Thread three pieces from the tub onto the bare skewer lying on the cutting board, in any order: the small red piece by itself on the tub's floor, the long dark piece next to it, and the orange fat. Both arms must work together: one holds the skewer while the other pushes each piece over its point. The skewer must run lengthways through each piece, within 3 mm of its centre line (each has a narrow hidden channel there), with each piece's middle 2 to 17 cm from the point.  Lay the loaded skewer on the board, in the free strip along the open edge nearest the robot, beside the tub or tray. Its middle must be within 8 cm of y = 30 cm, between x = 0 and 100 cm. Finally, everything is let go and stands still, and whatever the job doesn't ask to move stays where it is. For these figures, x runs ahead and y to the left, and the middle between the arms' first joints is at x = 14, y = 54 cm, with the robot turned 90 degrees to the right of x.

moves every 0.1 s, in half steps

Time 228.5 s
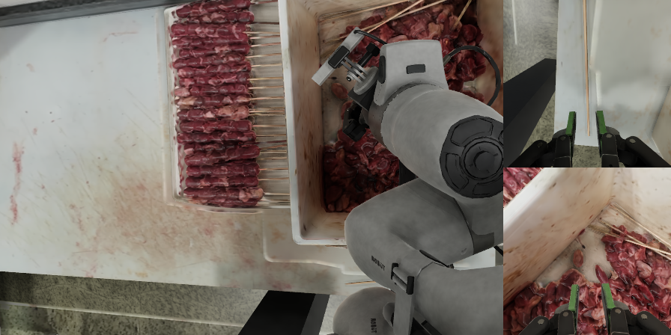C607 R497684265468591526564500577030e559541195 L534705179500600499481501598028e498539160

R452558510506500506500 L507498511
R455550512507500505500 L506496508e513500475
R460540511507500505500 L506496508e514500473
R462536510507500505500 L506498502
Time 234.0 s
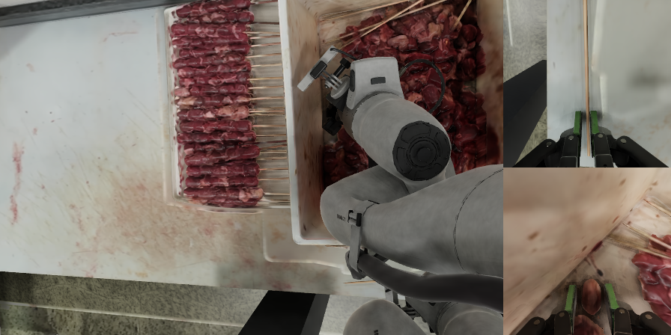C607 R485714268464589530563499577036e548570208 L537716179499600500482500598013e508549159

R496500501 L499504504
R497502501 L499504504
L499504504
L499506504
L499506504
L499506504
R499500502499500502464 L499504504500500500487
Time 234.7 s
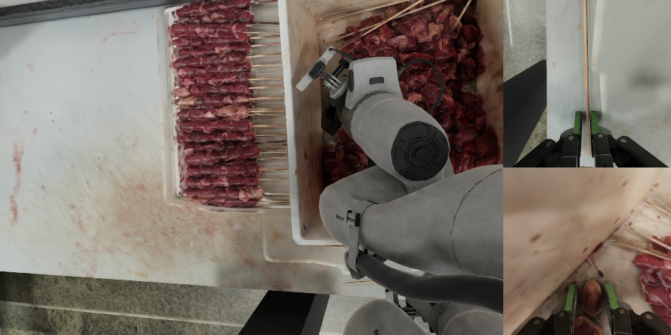C607 R485714268464588530563499578035e548571208 L537716179499600500482500598012e508549159

R500500500499500502464 L499504504500500500487
R500500500499500502467 L497504501500500500490
R500500500499500502477 L499504497
R500500500499500502480 L499504497
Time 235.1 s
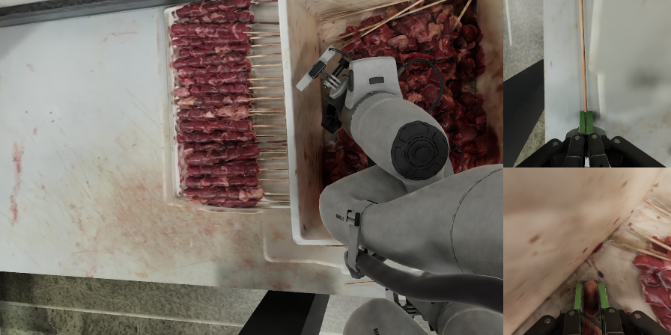C607 R485714268464588530563499578020e548571208 L537717180499600500482500598003e508550159

R500500500499500502480 L499504497
R500500500499500502480 L499504497
L499504497
L499504497
L499504497
L499504497
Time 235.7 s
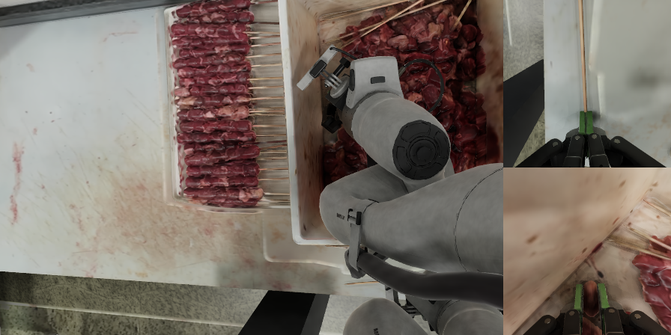C607 R485714268464588530564500577020e549571208 L537717180499600500482500598003e508550159

L499504497
L499504497
L499504497
L499504497
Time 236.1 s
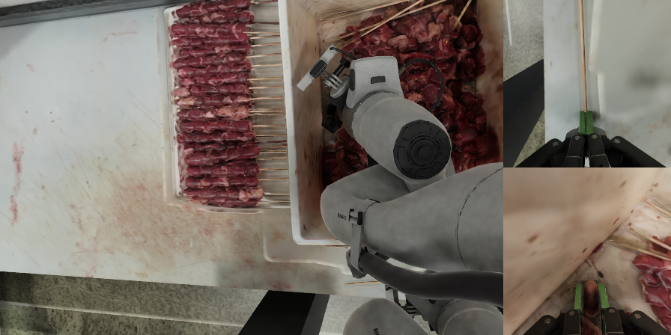C607 R485714268464588530563500577020e549571208 L537717180499600500482500598003e508550159

L499504497
L499504497
L499504497
L499504497
L499504497
L499504497
L499504497
L499504497
L499504497
R500494500 L497486497
R500490500 L498468495
R501482498 L492438493
R503474499 L488408492
R503476497 L486408491
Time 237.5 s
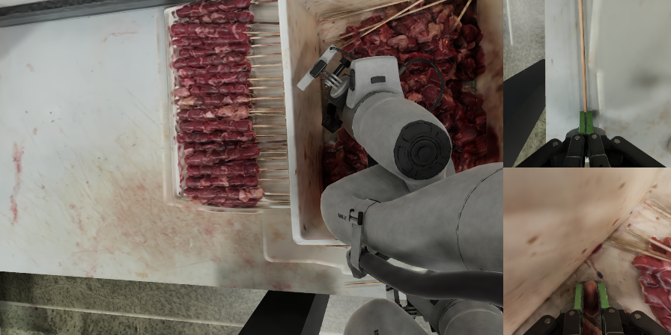C607 R485714269463588530563500577020e549571208 L537714180499600499482500598003e506547158

R504466495 L471392487497504501498
R505456491 L455386482496506501498
R507450487498496499490 L446384479494508500498
R509446482499494497490 L435380479494510500498
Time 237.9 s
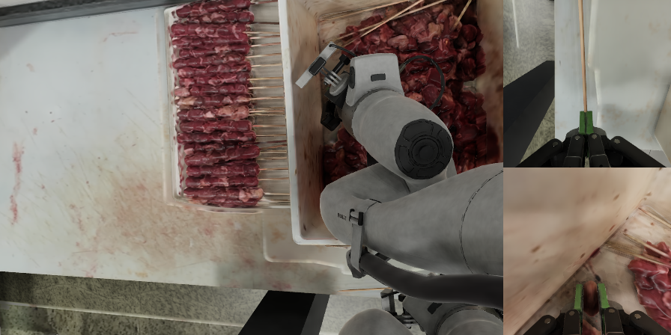C607 R484711270463587531563500577020e550569208 L534703179499600497485502599003e499538156

R512444479497492497490 L429376479492510497498
R515444476497488497490 L425376478492510497498
R515454476495490496490 L438396478494508498498
R518454473495486496490 L438398478494510498498
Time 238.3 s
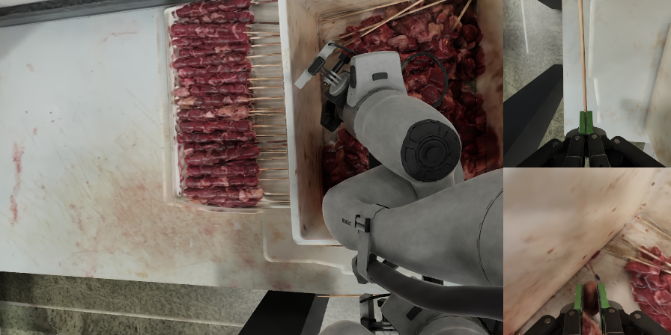C607 R485706269461587531561500579020e553565207 L527692179499600494488506599003e487527153

R520454469496482494490 L436398477492514497498
R518450466496480494490 L429392479492516497498
R518456468496482494490 L438408484495512496498
R518458468496482494490 L429414496497516497498
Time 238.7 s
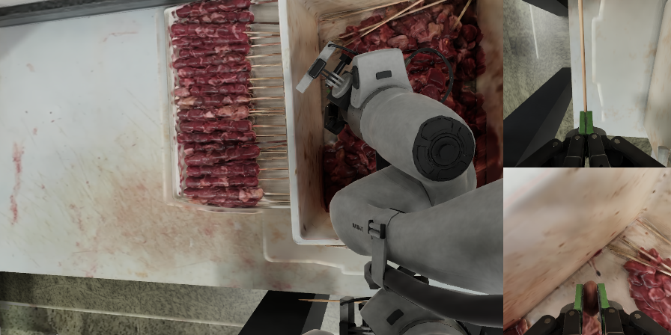C607 R486701268459587528556499583020e557562207 L520682178499599489494511599003e475520148

R518460468496480494490 L420420505497522497498
R518458466496478494490 L408422514496526499498
R517464470496482494490 L424434511499522497498
R520464469498482495490 L422446521501524498498
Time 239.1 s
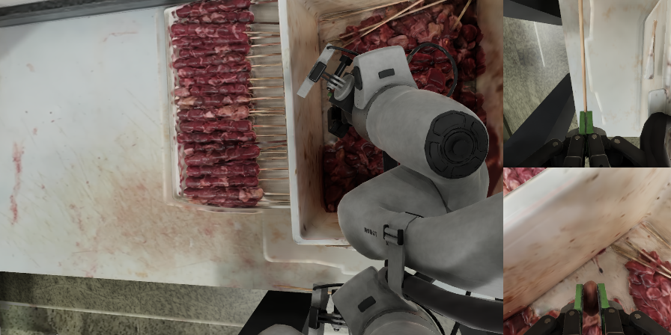C607 R486698266457587525550500587020e562559207 L511674182498599487505513599003e465515145

R518462468498480493490 L420458527501528498498
R519460464498478493490 L413464537500534500498
R518466468496482492490 L431470526500526500498
R520464469496480494490 L432472529500526500498
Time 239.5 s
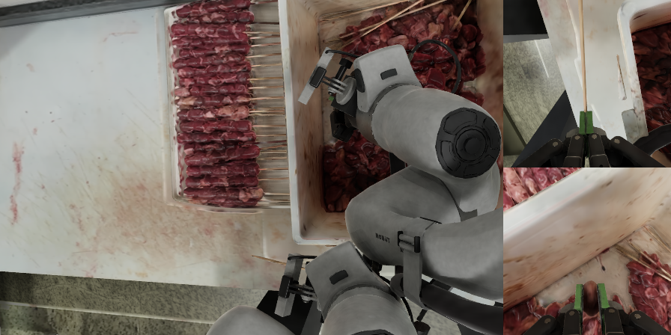C607 R487695264456587522543499590020e566556207 L501672189496599487518514597003e459514145

R520464469496478494490 L431474533500530500498
R520460467498476495490 L422474540500534500498
R521468471498482493490 L438476531501526498498
R520468469498482493490 L439474535501526498498
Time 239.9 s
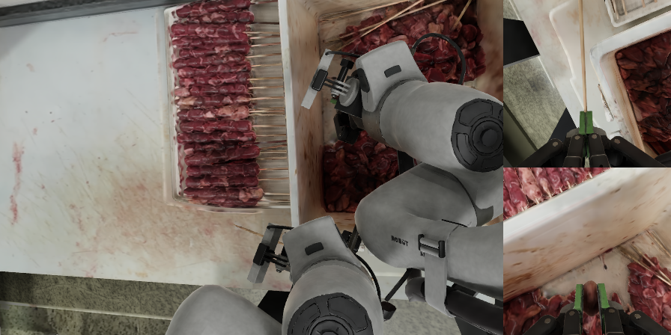C607 R488691263454587519536499593020e571555206 L491671195495599486531515594003e456514146

R518466466498480493490 L438474537500530500498
R517462464498478493490 L430474547500534500498
R520468469498482493490 L447476534500526500498
R522468469498480493490 L444478537500528500498
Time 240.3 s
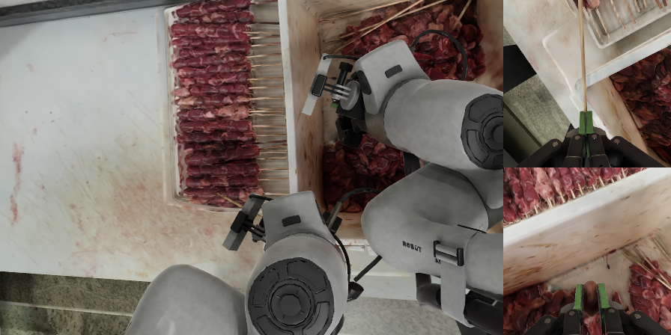C607 R488688262452586516529499596020e575553205 L482670202493599487544515589003e454514147

R522468468499480491490 L441480541500530500498
R521466465499476491490 L429480549499534502498
R520472469499482491490 L444482537499526502498
R522468468498480493490 L442486539499528502498
